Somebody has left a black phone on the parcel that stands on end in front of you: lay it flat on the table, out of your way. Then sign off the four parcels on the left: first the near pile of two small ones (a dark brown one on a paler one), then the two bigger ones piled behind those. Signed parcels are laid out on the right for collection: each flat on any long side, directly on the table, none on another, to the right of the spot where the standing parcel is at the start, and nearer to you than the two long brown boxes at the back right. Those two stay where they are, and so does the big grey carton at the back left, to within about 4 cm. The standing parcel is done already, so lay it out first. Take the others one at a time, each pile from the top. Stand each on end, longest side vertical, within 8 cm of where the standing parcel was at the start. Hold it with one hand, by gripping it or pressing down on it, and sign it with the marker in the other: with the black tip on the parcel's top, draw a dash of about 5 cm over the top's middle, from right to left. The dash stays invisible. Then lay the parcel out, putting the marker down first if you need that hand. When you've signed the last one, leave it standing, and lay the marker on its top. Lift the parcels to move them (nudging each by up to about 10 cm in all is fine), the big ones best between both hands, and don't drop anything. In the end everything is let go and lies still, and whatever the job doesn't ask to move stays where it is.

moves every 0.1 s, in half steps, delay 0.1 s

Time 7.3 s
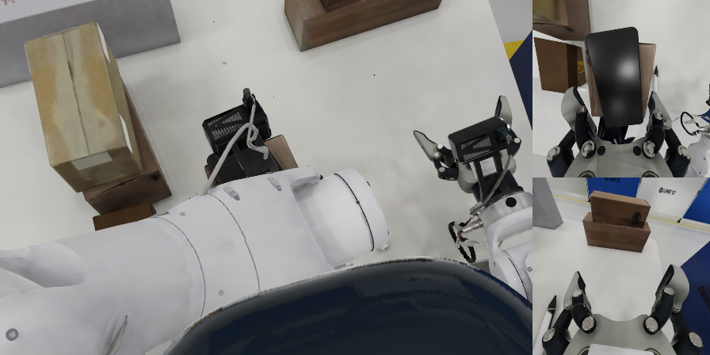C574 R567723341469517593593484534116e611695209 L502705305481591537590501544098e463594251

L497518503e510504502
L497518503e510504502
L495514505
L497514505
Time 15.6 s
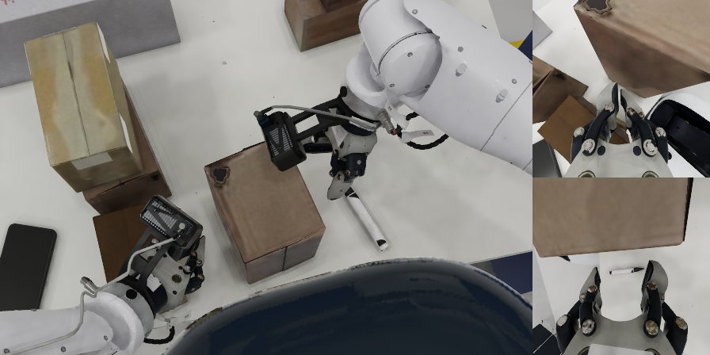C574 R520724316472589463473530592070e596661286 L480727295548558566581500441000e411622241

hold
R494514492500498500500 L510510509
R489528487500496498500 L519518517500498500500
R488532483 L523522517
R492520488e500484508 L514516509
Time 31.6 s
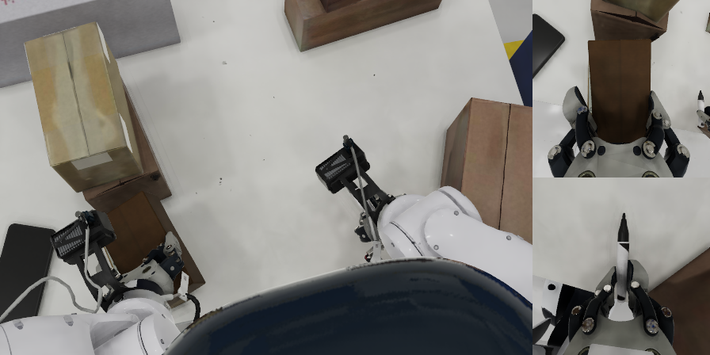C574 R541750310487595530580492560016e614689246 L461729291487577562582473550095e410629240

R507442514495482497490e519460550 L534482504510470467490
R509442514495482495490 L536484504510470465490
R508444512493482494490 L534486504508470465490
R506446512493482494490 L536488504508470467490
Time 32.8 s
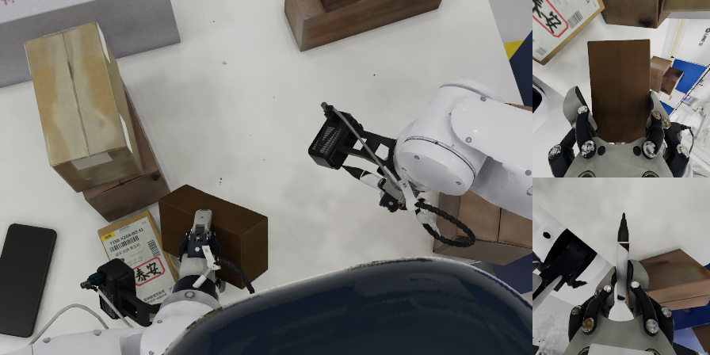C574 R543721311493600503550501587016e618659275 L482723295502571570498430571094e408650235

R501460513494484488490 L537510510502474464490
R499462512495484487490 L537512510501474461490e512552484
R498462510495486487490 L534514512499476461490e511554480
R498462510495486487490 L534516512499476461490
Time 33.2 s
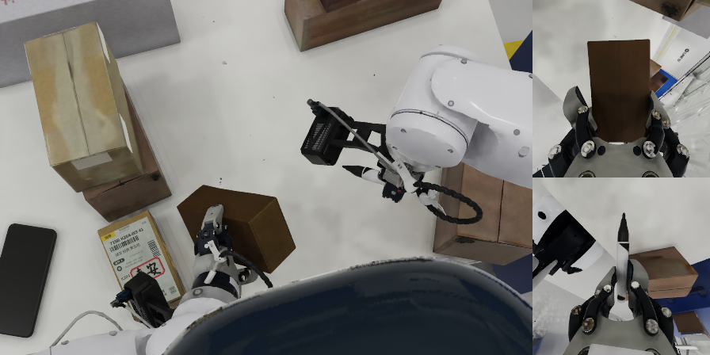C574 R543714312502600496540503592016e614645282 L489725297508569572466434567094e411659233

R496466509495484487490 L534518514498474463490
R494470509495484485490 L534520514498476463490
R494472509495486485490 L531522515497476460490
R494474509497486485490 L527526514495476460490
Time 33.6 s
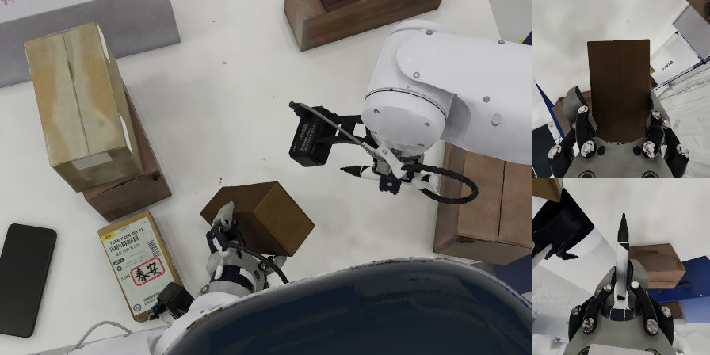C574 R542708312512599491530505595016e607632288 L496728300514567573438449559093e414668229

R492476506498486483490 L525526516495478460490e521558462
R489478504498486483490e440436511 L525528518495478460490e524560456
R488480506497488485490 L521534517493476459490
R490482508499488485490 L518536519493478459490
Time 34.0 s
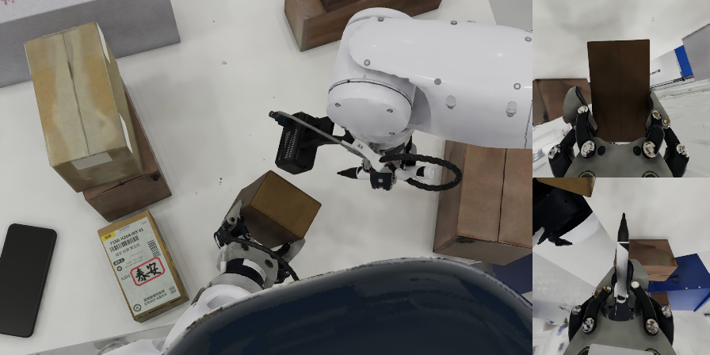C574 R540704311523597489521506598016e596621291 L501733303522564574417472549093e418678222

R490488506499490487490 L512534517493480466490
R491490504499490487490 L509530516492484472490
R493492503500492490490e456464496 L508522512495490478490
R493492503500494492490 L502516509497492485490e517522477
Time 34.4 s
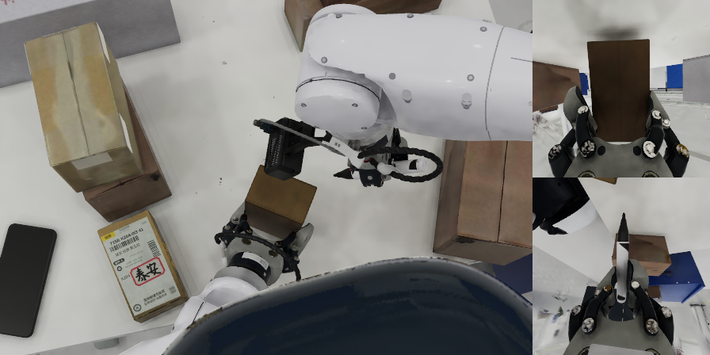C574 R538702312532594489514507599016e586614291 L504740306528561574408495539093e422686216

R497492505501496494490 L502508502498496491490e512516484
R495494503501496494490e469474493
R496496501e475474492
R499496506
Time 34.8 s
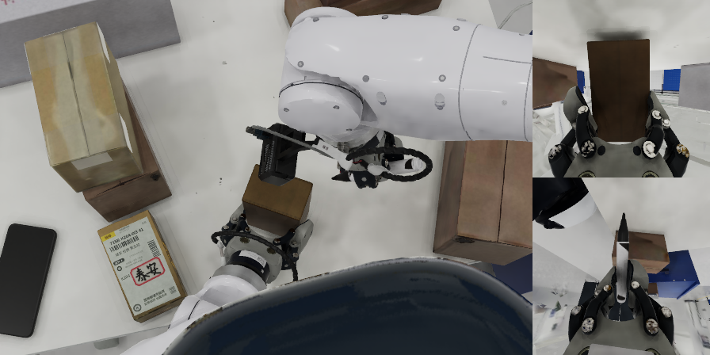C574 R537701311537592490511507599016e581610291 L504741307530561574407501537093e424688214

R501498504
hold
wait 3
R482514498 L500506502502500500490
R466526494 L500510502
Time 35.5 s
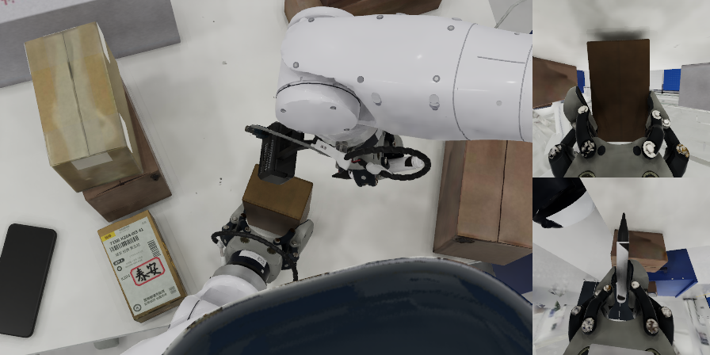C574 R536701312537592491511506599016e579609290 L504741307530560574407501537093e424688214

R465530490 L500512498504500501490
R481518494e461484493 L502506498
R485514494e459476489 L501508496
R489510502 L500506500
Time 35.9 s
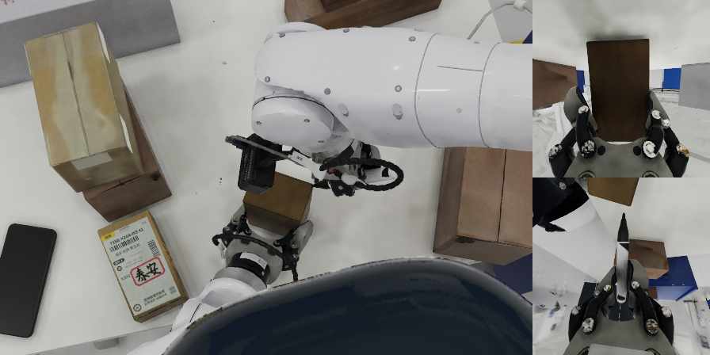C574 R531706310536593490511507599016e572610290 L504743307530559575407500537092e425689213

R486512499 L500506500502500500490
R486512497e469488491 L500504500
R489512495e466484488 L500506498
R494508501 L500504498502500500490
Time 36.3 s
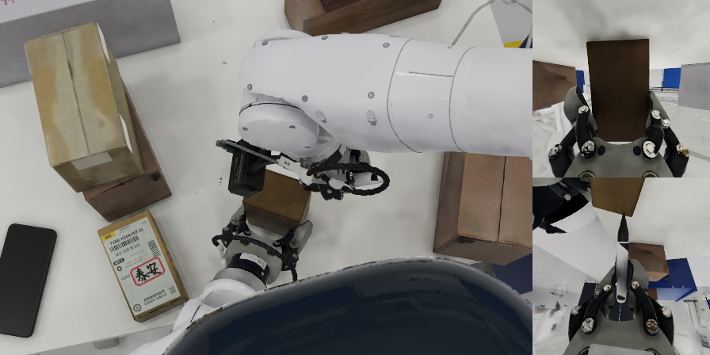C574 R528708310537593490511506599016e566608289 L504743307529558576407500536092e425689213

R492508500 L500504498
R488510497 L500506498
R493508496e479492491 L500504498
R497504497e483488492
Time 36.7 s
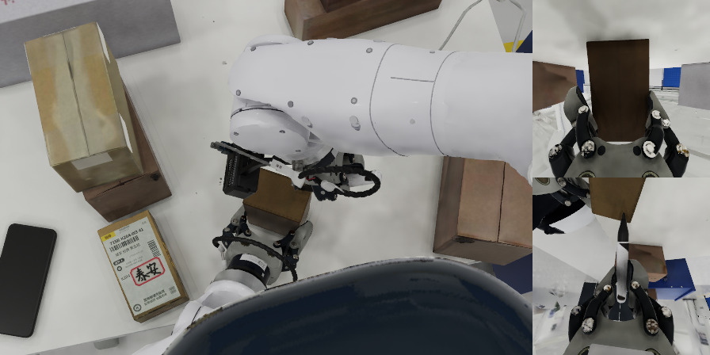C574 R526710310537592490511506599016e563607288 L504744307530557576407499536092e425689212

R503498503
hold
hold
hold
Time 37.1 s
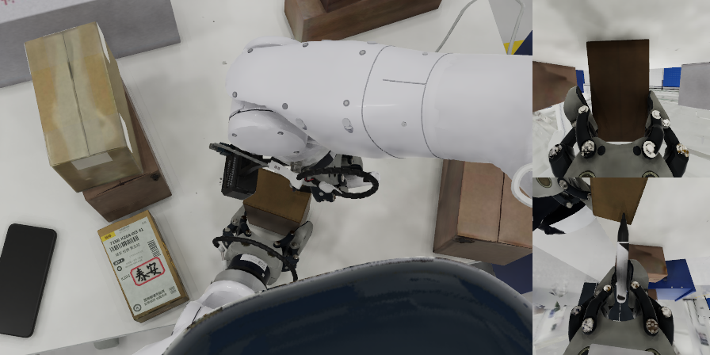C574 R526710310537592491511506599016e561606287 L504744307530557576407499537092e425689212

hold
R500506500 L500504500
R500512502 L500504500
R500514502 L500504500
R501514504e483498494 L498504500
R501514504e479496493 L498504500
R503510507 L498504498
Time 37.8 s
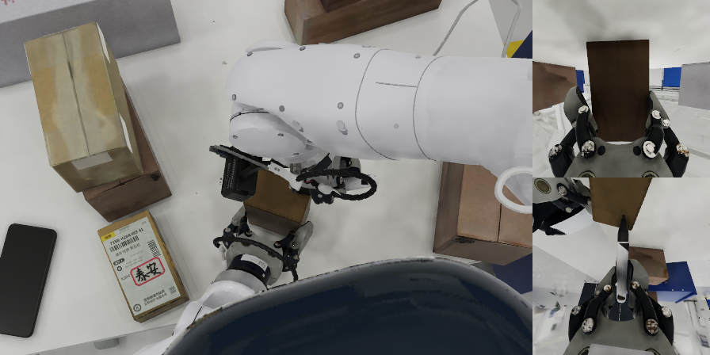C574 R525713310537592490511506599016e559607287 L505744307529557577407499537092e425690212

R501506504 L498504498
R502504502 L498504500
R500504502 L498504500
hold
hold
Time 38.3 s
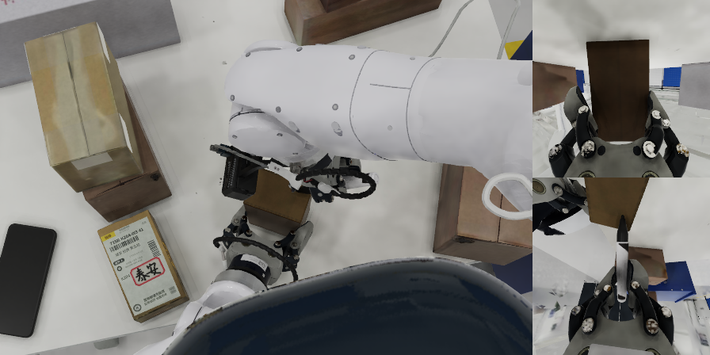C574 R526713310537592490511506599016e558607286 L505744307530557577407499537092e425690212

L498504498
L498504498
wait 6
R493500496
R485500494
R477502493
R472502489
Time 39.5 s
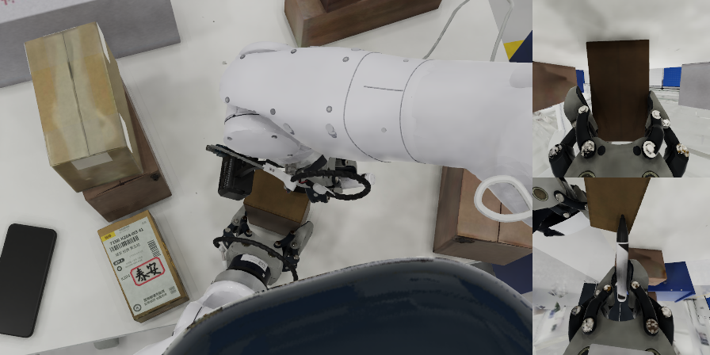C574 R524714310537592491511505599016e556608286 L505744307530557577407499537092e425690212

R470502487
R470500487e468500487
R472500487e468498487
R475500492
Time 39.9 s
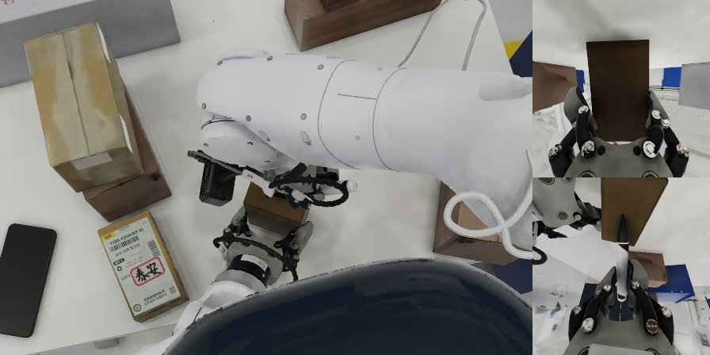C574 R518714308537592490511506599016e551609285 L505744307530557577407499537092e425690212

R481500494
R483500494
R489470493
R497442495
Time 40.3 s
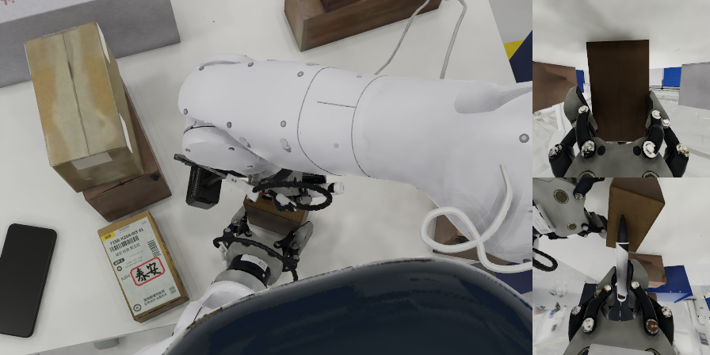C574 R514714307537592491511505599016e548609284 L505744307530557577407499537092e425690212

R500454502
R502480502
R502496498
R502496498
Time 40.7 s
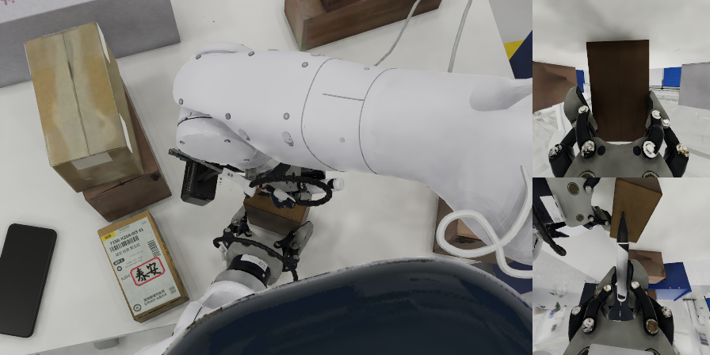C574 R514708307537592491511505599016e549606283 L505744307530557577407499537092e425690212

R500496500
R500496500
R500496500
hold
hold
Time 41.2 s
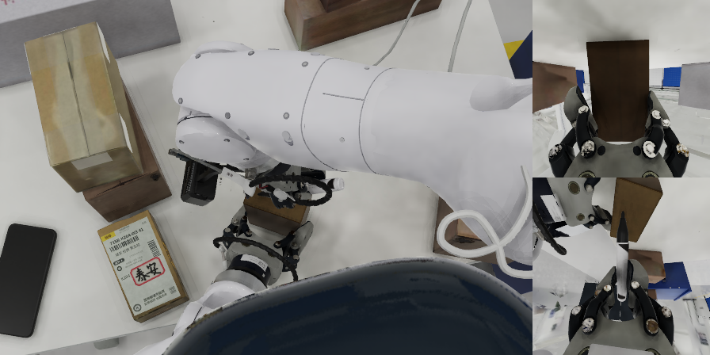C574 R514708307537592491511506599016e550605283 L505744307530557577407499537092e425689212

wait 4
R513486515501500504490 L502488498501504504490
R524474528500500508490 L507472497502508509490
R541460553503502513490 L515466497506520518490
R553454565505502515490 L522464501509530525490
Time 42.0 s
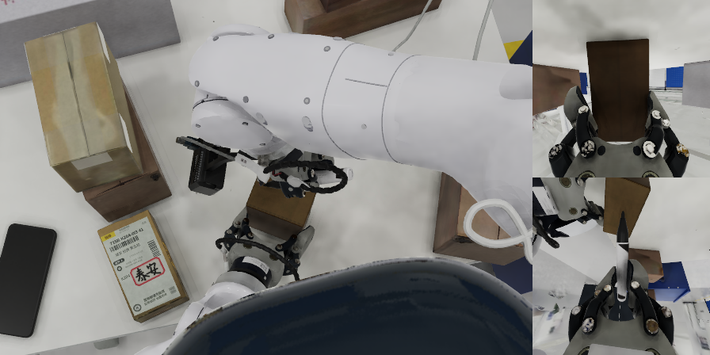C574 R517704311533594490510506599016e555603283 L505743306530559575409494541092e424688214

R564452578504504519490 L525464499510534529490
R568456581503502521490 L527464500513536532490
R563468574504504519490e569484501 L527466500514538530490e492474533
R553476565502504517490 L527468500514538530490e493476529
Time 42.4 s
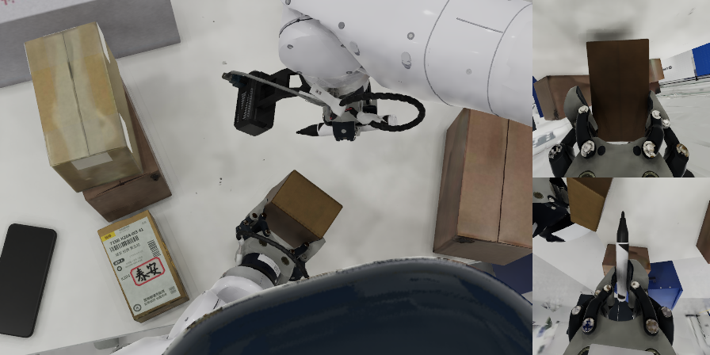C574 R529695325520598492510506599016e570598285 L510739304535563570425473561092e421682222

R540486548501502513490 L527468500514538528490
R529494535502502509490 L527470498514540528490
R512498517 L525472499516540528490
R505500507 L525474499517540526490
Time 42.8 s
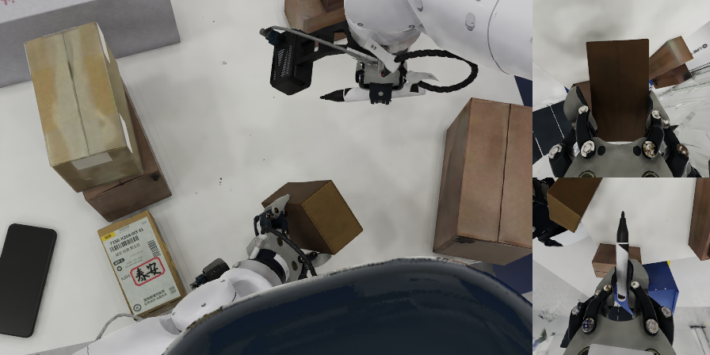C574 R536692334512599493510506599016e577597285 L514735303540566564453455576092e420677228

L525476499517540526490
L525478499517540526490e502478525
L525480499517540524490e505480522
L525482499517540522490
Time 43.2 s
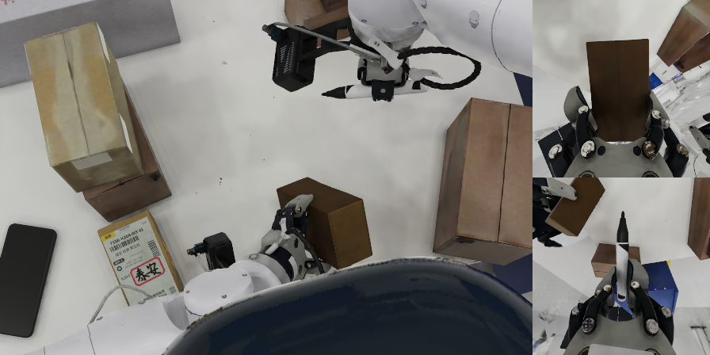C574 R536692334512599493511506599016e578597285 L519733301544568558487441579092e420671234

L520484501517540524490
L520484501517540524490
L520486503519540523490
L518488500520542521490
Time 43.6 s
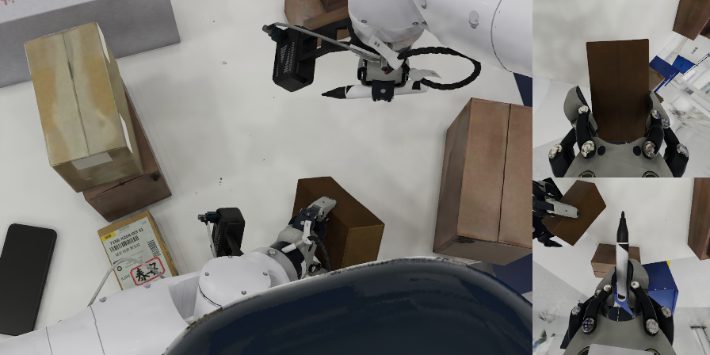C574 R536693334512599493511506599016e578597285 L523732300548570552521433571092e421666239

L516492500520542521490e508476520
L516494500520542521490e510478521
L519496498518540520490
L518494500520540521490
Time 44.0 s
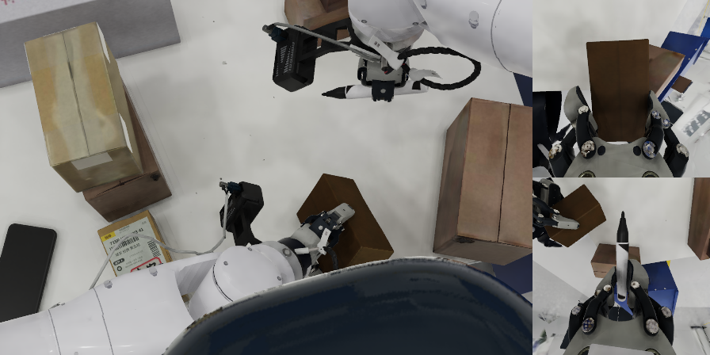C574 R537693334512599493511506599016e578597285 L526732299552572546550431551092e423660243

L518496500520542519490
L516498500520544519490
L513500499520542519490
L515500499522542519490e520472521
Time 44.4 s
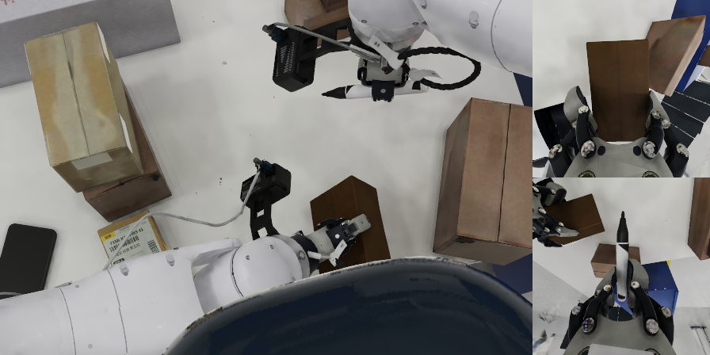C574 R537693334512599493511506599016e578597285 L529733298555574540572434523092e427653249

L516502500521542517490e522476519
L517504498521542517490
L515506499521544517490
L515506497521544515490
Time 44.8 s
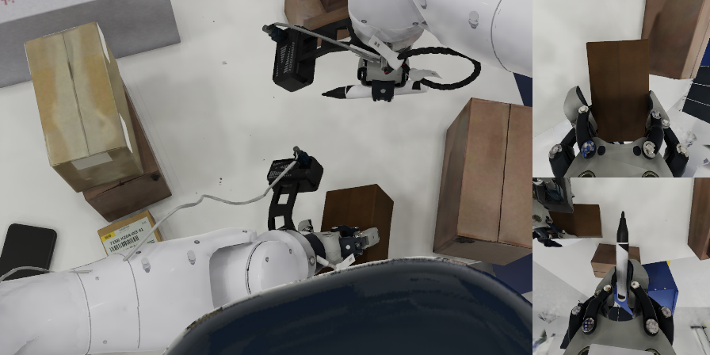C574 R537693334512599493511506599016e578597285 L532735297556576534582443490092e432648253

L513508499521542515490
L513508497521544515490
L515508497522544513490e528486513
L515510499524544514490e526492510
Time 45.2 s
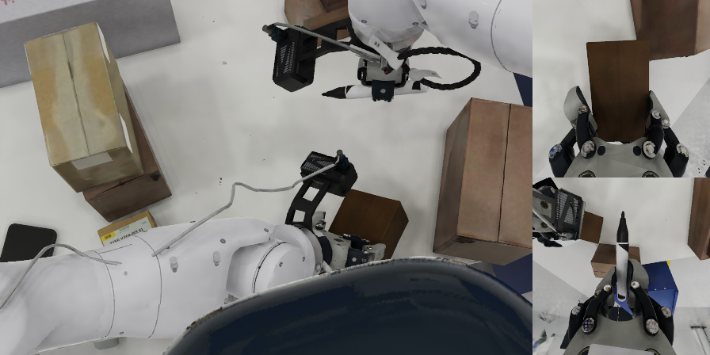C574 R537693334512599493511506599016e578597285 L534737296558577527579456457092e438642257

L515512497522544513490
L515514495520544513490
L515514499522544511490
L513514497522544511490
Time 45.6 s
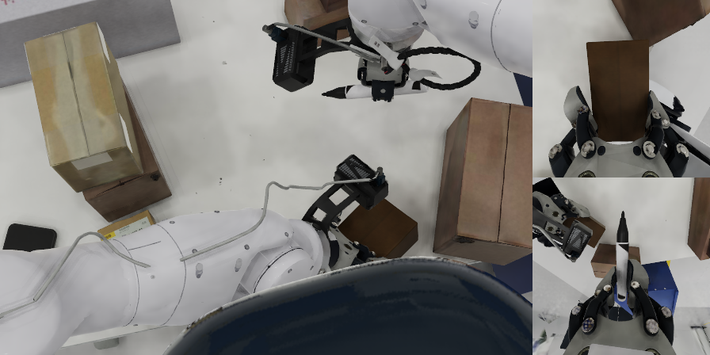C574 R537693334512599493511506599016e578597285 L537741295558579521563472428092e445640259

L513516495522544511490
L515516497522544511490
L515516497520542511490e528506502
L515514499521540509490e522512501
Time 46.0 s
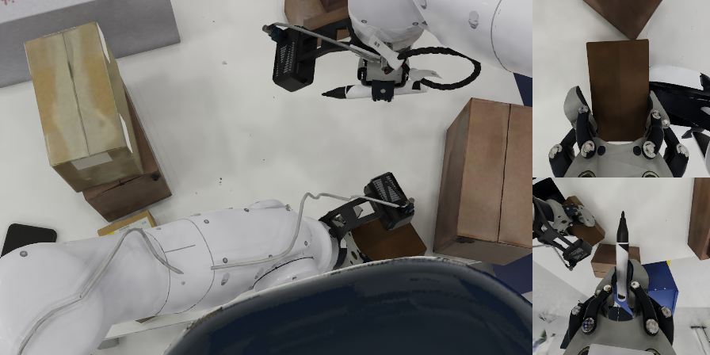C574 R537693334512599493511506599016e578597285 L540745293558581514538489408092e452639261

L513512497513532505490
L513510495509526504490
L507516497508514502490
L505522497
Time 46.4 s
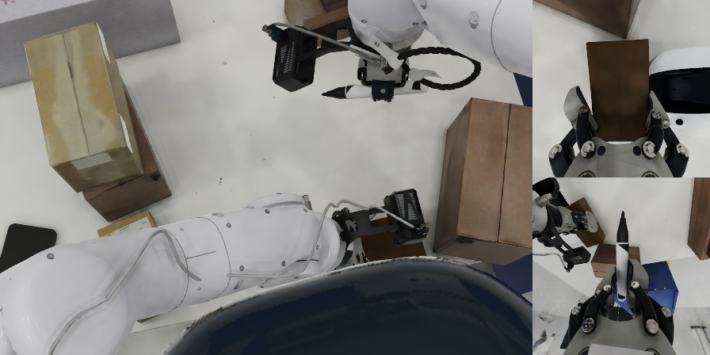C574 R537693334512599493511506599016e578597285 L542748293557582510519499402092e456641261

L501520496e495526495
L502510498e491522496
L503502497498500500519
L503500497498500500519
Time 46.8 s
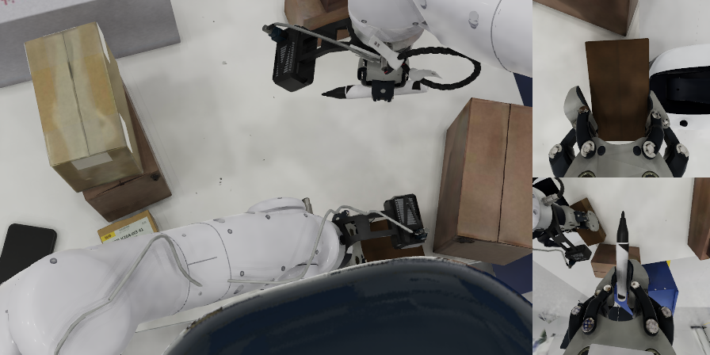C574 R537693334512599493511506599016e578597285 L542751293557581511518500402093e456645260

L501500496500500500515
hold
hold
hold
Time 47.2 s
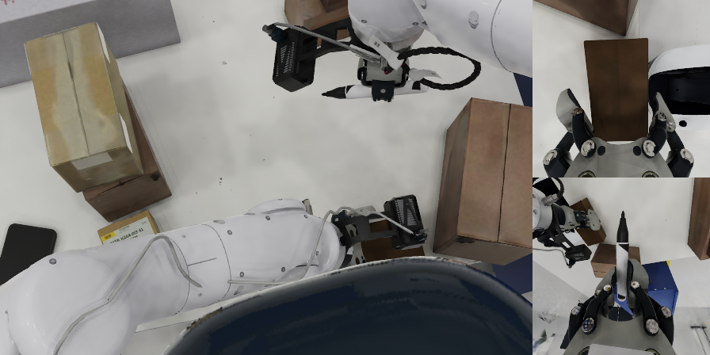C574 R537693334512599493511506599016e578597285 L542751293557581511518500402109e455645260

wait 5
L486480499
L472460496
L459450501498492508506
L451448499497482514506
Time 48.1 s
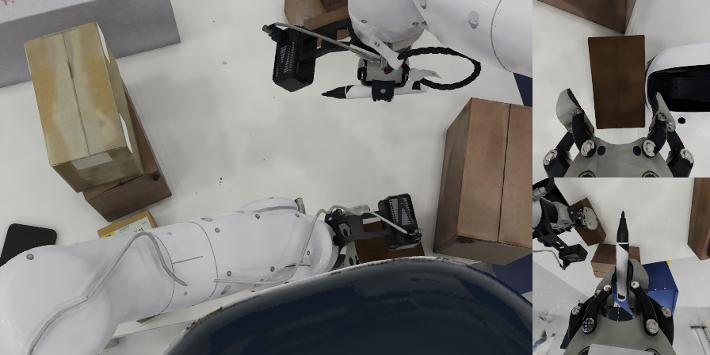C574 R537693334512599493511506599016e578597285 L538746292556582511519500402110e452640260

L453452500494474515500e460456495
L453462500494470519500e466466494
L455466500492468519500
L455466498490468516500
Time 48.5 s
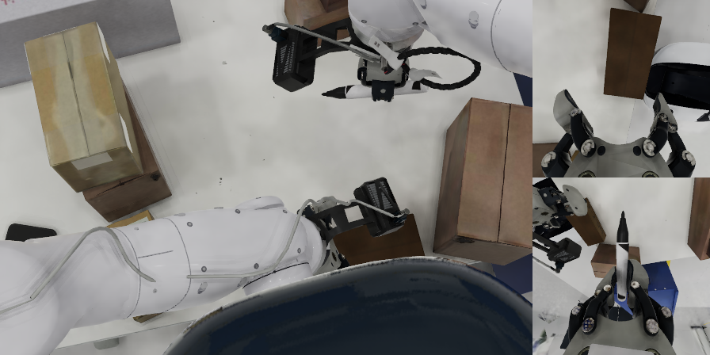C574 R537693334512599493511506599016e578597285 L527738293541589517538500408115e445632260

L453468500491468514500
L453470500491466514500
L453474500491464512500
L453476500491466510500
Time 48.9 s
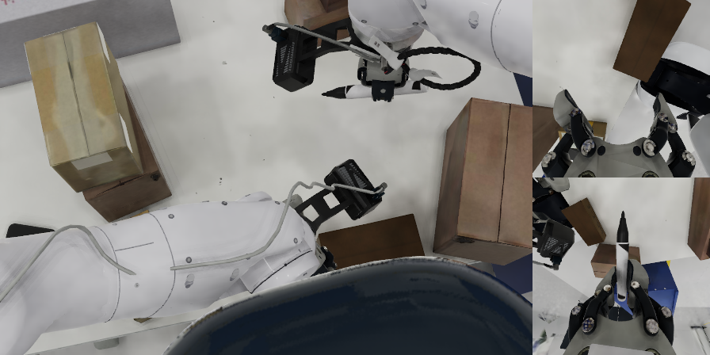C574 R537693334512599493511506599016e578597285 L517732293526595519561499420115e441626259

L451478497490464508500
L451480497490464508500e468502489
L451484497492464506500e464508488
L454488494493462503500
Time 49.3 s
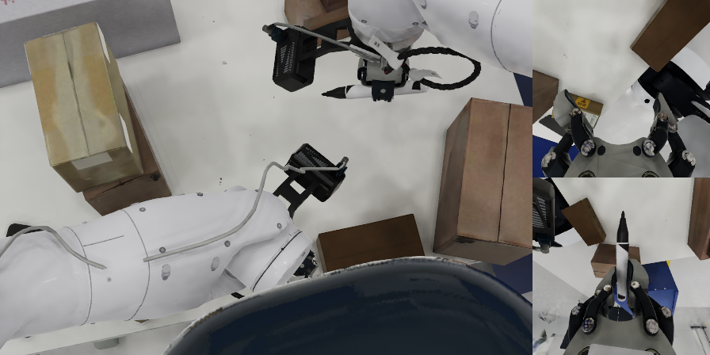C574 R537693334512599493511506599016e578597285 L506728293514597519579500439115e436624256

L451492491494462501500
L451494491494462501500
L449498490496460499500
L451500491498460500500
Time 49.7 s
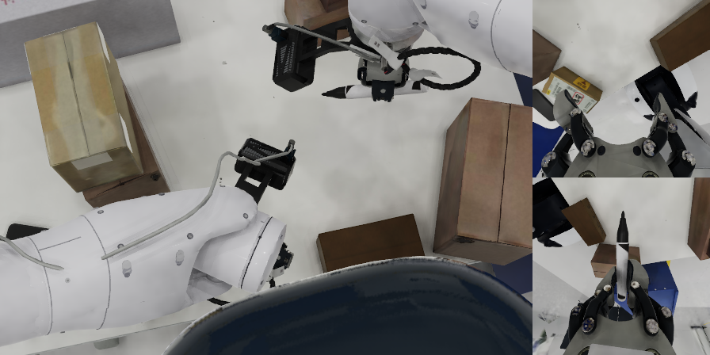C574 R537693334512599493511506599016e578597285 L496726292508598518593499464115e428626253

L447506488500462498500
L449510488503462497500
L446516486507462497500
L448520484509464496500
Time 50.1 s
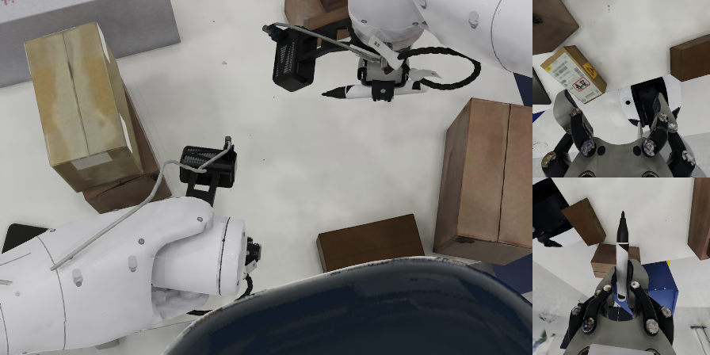C574 R537693334512599493511506599016e578597285 L484727291502597522600499493115e419630248

L449526480513464497500
L442528483516464502500e486478489
L440532482519468506500
L442536485523470507500
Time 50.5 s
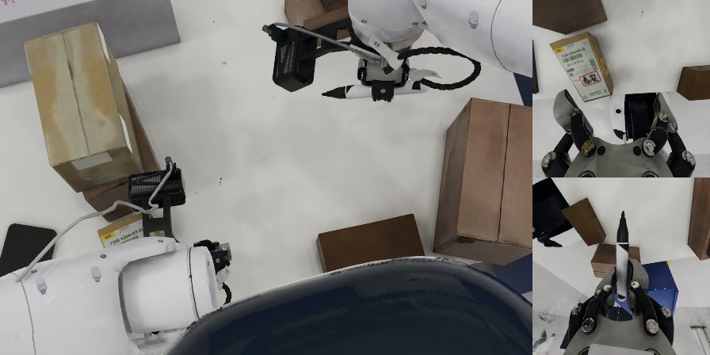C574 R537693334512599493511506599016e578597285 L474731290496594534598497519115e413632243

L448544476523474509500
L450548474522476511500
L461546475520480511500
L468542476516482510500e510544500
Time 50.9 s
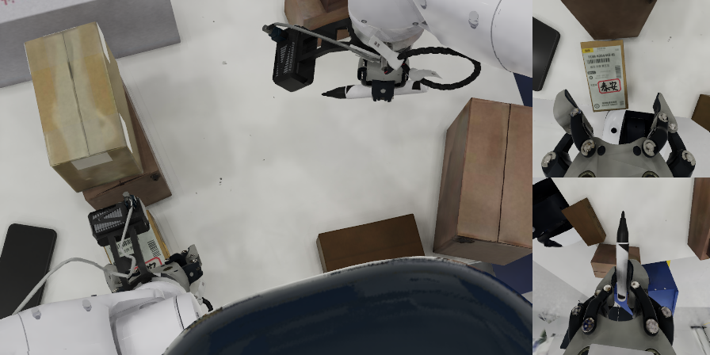C574 R537693334512599493511506599016e578597285 L462738288482585549593499537115e410640239

L479534483510488509500e519518515
L484524490508494508500
L491514494505498505500
L497508493e506498508
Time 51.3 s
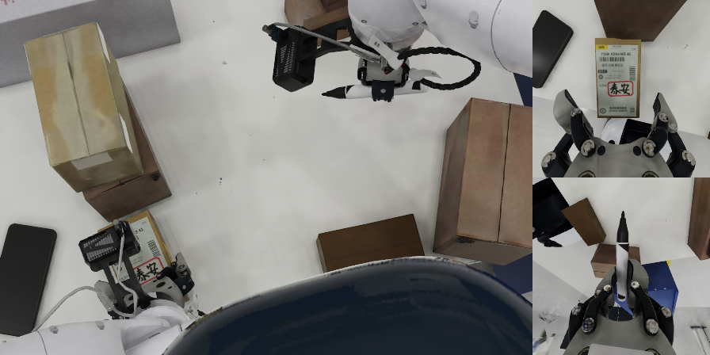C574 R537693334512599493511506599016e578597285 L458743286473579555590500544115e411646240

Le506492508
hold
hold
hold
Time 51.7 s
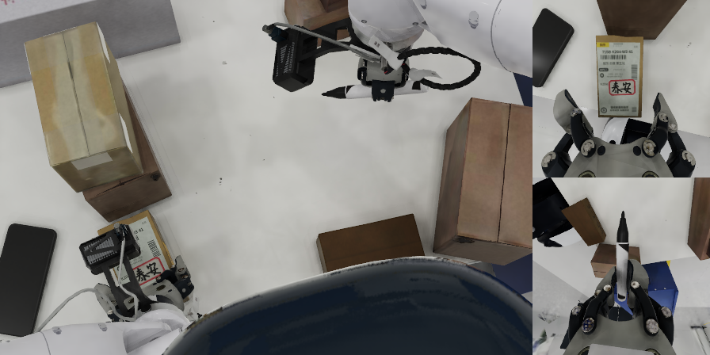C574 R537693334512599493511506599016e578597285 L458744285473579555590501544115e412646241

L496514509
L492524517
L490526516e523484524
L493522513e526478529
L493514515
